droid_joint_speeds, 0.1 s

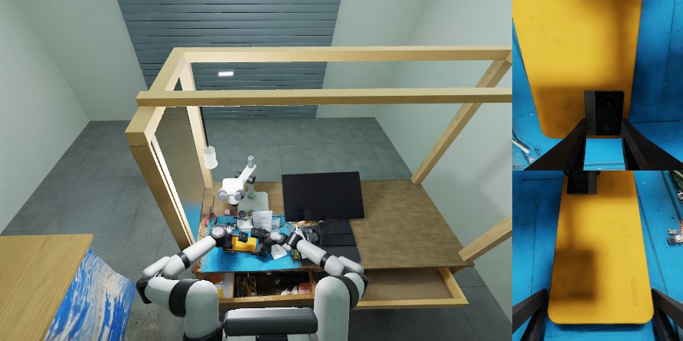R joints -30 33 -54 -90 14 14 -41, 448 30 14, 7 75 -66, 100 -10 0, 84. L joints -35 46 -53 -108 -32 41 -76, 444 164 32, 0 0 -100, -100 9 0, 28. Camera -107 33 1132, 69 -2 -72, -2 -100 0

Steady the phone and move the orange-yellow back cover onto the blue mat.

[0.00, 0.00, 0.00, 0.00, 0.00, 0.00, 0.00, 0.07, -0.03, 0.01, 0.00, -0.03, 0.01, 0.01, -0.02, 0.74]
